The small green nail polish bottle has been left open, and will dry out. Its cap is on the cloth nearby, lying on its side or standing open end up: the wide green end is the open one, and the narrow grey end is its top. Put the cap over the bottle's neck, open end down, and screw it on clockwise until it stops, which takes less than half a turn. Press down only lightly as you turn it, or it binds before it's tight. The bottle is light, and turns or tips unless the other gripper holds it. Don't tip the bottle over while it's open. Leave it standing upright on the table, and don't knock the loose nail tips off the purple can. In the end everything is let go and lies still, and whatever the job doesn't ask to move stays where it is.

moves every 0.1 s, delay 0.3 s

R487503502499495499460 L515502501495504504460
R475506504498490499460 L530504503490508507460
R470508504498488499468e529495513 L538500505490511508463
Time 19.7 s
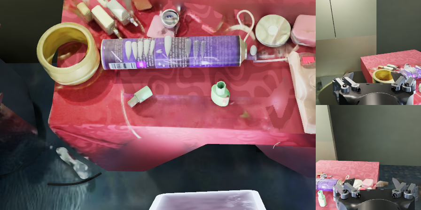C568 R553642311489528595599501511090e566635150 L421640317529526592595502469090e408630158

R471510504498488499487e531494515 L538503505490511509482
R472513504498488498500 L537507504489511509493
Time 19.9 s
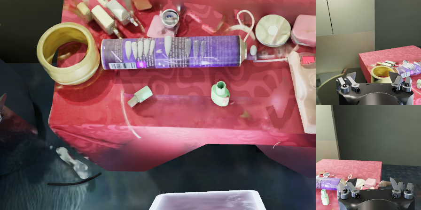C568 R550642312485529595599500516069e568635151 L424642317531533589594503466070e406629160

R471514504498488498500 L538508503489511508500e473485539
R473517503498488498500 L535511504489511509500e436450548
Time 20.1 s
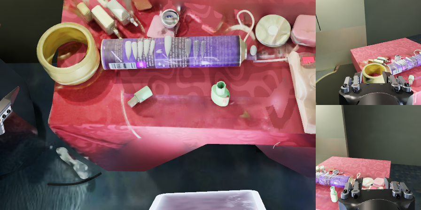C568 R543644312477530592597500524049e573634154 L431643318535542584591506459046e401628166

R474518503498488498500 L533515503489511509500
R476519504497489498500 L528522501488511512500
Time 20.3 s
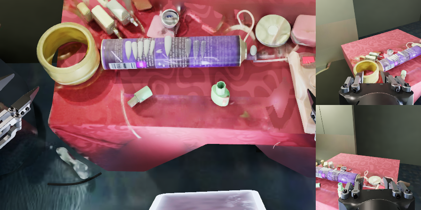C568 R537646313469532590595499533047e577634157 L439645318539551577587507452043e395625173

R476519504497489498500 L531523501488511511500e469430570
R477520504498488498500e515496524 L526521503489511511500
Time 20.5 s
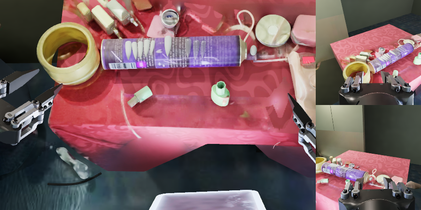C568 R531650313462533586591499541047e580633160 L447646319542558570583507445043e383615183

R477522504498488499500e514495525 L524522504489511511500
R488515503498493499500 L512514504493506507500e503461543
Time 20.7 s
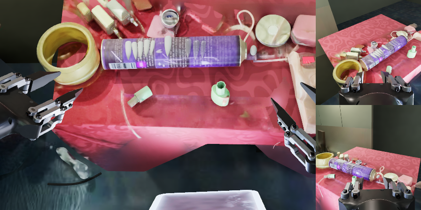C568 R526653314455535582588499548047e582633164 L454650319543567561578506438043e373600197

R490513504498494499500 L508512505495505506500
R488514504499493499500 L511517503493506506500
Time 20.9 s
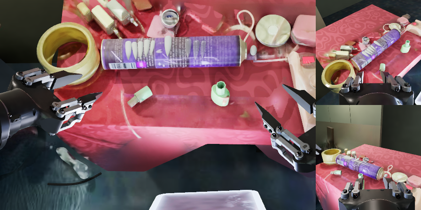C568 R521657314448537577583499556047e584632169 L460655319543574551572506431043e371589210

R489514505499493499500 L516515503493506506500e517473538
R494510502499496499500 L505509504496503504500e511477525
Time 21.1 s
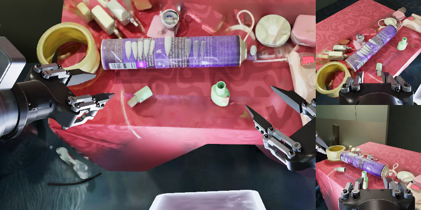C568 R518660315445538574580499560047e586632172 L463657320542578546569506428043e372581219

R497507504499497499500 L501508504497503504500
R495508503499496499500 L501511502496503504500
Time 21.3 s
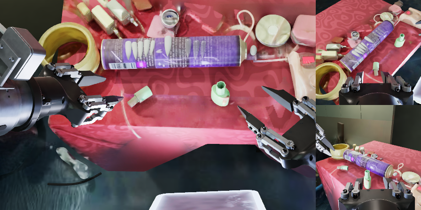C568 R515663316441539571577499564047e586631175 L466661320541582540565504424043e375577225

R496507504500497499500 L506510502497503503500
R496507502499497499500 L502509502497502502500
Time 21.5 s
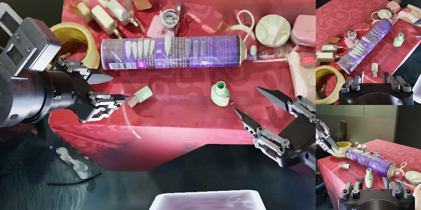C568 R514664316439539569575499566047e586631178 L468662321540584536564503423043e377573231

R496507501 L502508501497502502500e509485514
R496505503500498500500 L501507502498502503500e510482515
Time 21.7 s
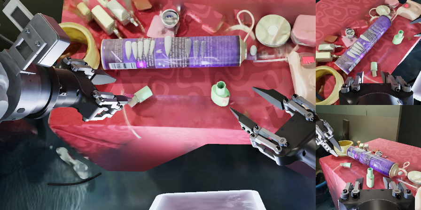C568 R513666317438540567573499568047e587631180 L469664321539586533561503421043e379572233

R495506502500497500500 L500506503499502503500
R496505502499497499500 L501507502498502502500
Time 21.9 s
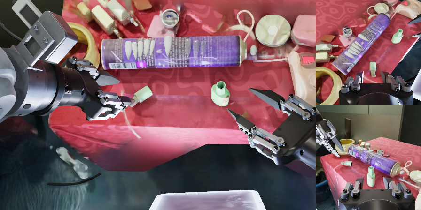C568 R512667317437541566572499570047e587631181 L470666321539587530560501420043e381571236

R498503502 L501505501e507491509
L499502502e504491506
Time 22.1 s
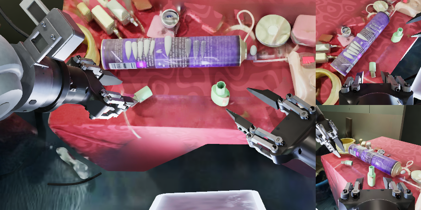C568 R511668317436541565571499571047e586631182 L470667321537588529559502419043e383567239

L497501502
L498501501
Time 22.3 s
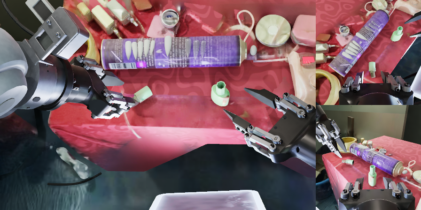C568 R510669318435541563569499572047e586631184 L471668321537589527558501418043e385567240

hold
hold
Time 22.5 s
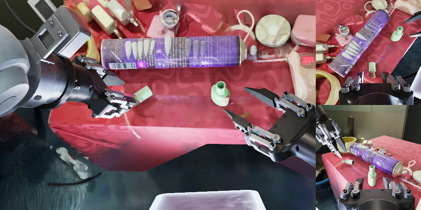C568 R510669318435542563569499572047e586631184 L471668321537589527558501418043e385565241

R494506504 L504507503500499500500
R490511508 L508513505500498500500
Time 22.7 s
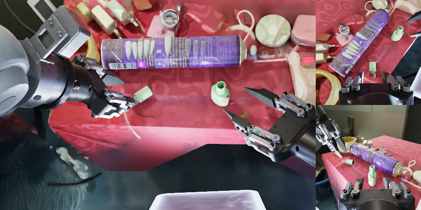C568 R510669318435542563569499572047e586631184 L471668321537589527558501418043e385565241

R488511509 L509515503
R495506506 L504508502500498500500e509491509
R496504506 L503506502e509486510
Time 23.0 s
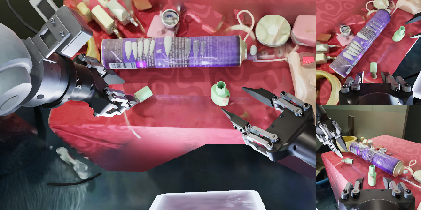C568 R509671319435542563569499572047e585631185 L471670322536589527558501419043e386566242

R495505507 L501507503
R494505506 L502509502500499501500
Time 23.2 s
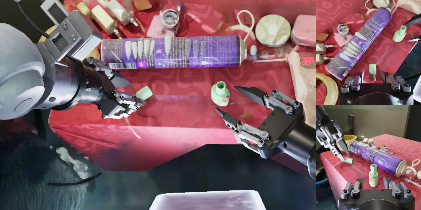C568 R507673320434542563569499572047e583632187 L473673323536589528560501420043e388566244

R495504505501501501500 L502507502
R496503505 L503507500e509491508
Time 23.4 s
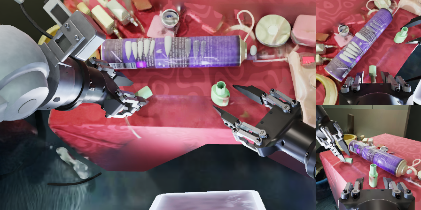C568 R506673321435542563569499572047e583632188 L474674323536589528560501420043e390564245

R495504504 L503506502500499500500e510488509
R496504505 L500506503
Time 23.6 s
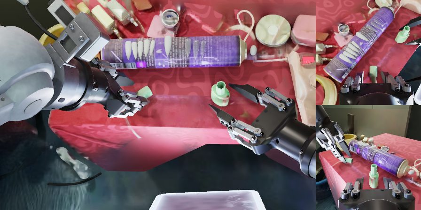C568 R505674322435542563569499572047e581632189 L474675324535589529561502421043e391564246

R497502503 L500504501
L500502500
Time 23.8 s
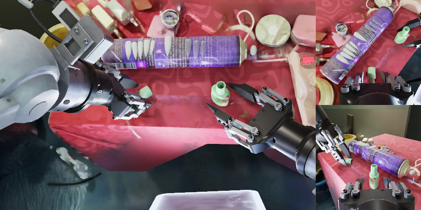C568 R504675323435541564569499572047e580633190 L476676324536589529561501421043e393563248

L499502500e503494503
Le503494503
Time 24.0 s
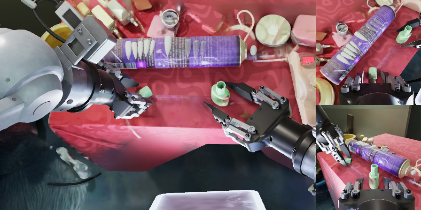C568 R503676324435541564569499572047e580633190 L476677324535589529561502421043e394562249

L498501499
L498501499
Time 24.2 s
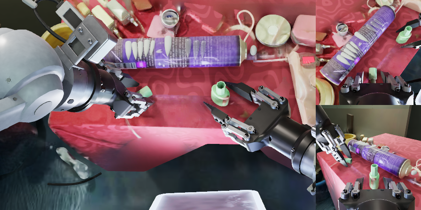C568 R503676324435541564569499572047e579633190 L476677325535589529562501421043e395562249

L499501499
hold
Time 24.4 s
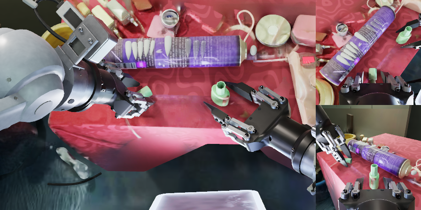C568 R503676324435541564570499572047e579633190 L476677325535589529561502421043e395561250

hold
R500500500500500500460 L499501498499499500460
R500500500500500500460 L499501497499499500460
R500500500500500500464 L499501498500500500469
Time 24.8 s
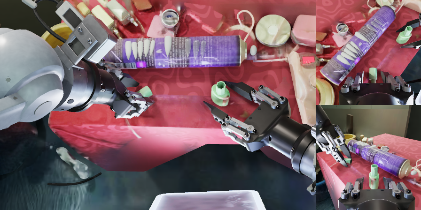C568 R503676324435541564570499572047e579633190 L476677325535589529562502421043e395561250

R500500500500500500479 L500499498500500500482e501494501
R500500500500500500479 L501499498500500500482e502494502
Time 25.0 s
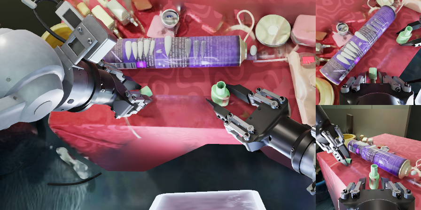C568 R503676324435541564570499572029e579633190 L476678324535589529562501422025e395561250

R500500500500500500479 L501499499500500500482
L506486498501502492490
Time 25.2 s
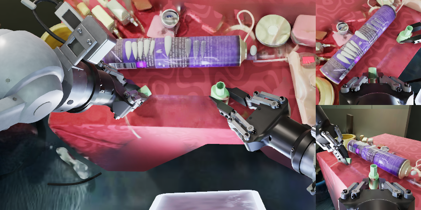C568 R503676324435541564570499572022e579633190 L475678324535589529562501422018e395560250

L510473497502504484490
L513468498503504482490
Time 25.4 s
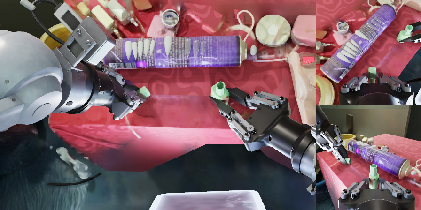C568 R503676324435541564570499572022e579633190 L475678324534589529562502422018e395559250

L521469496504504482490
L516481497514519495490
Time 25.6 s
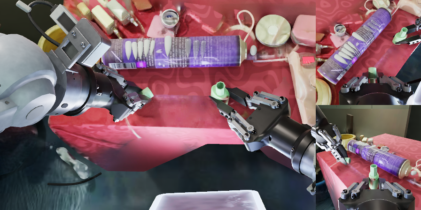C568 R503676324435541564570499572022e579633190 L477675323541586529560498420018e393559248

L505493499526534509490
L503495500529538513490
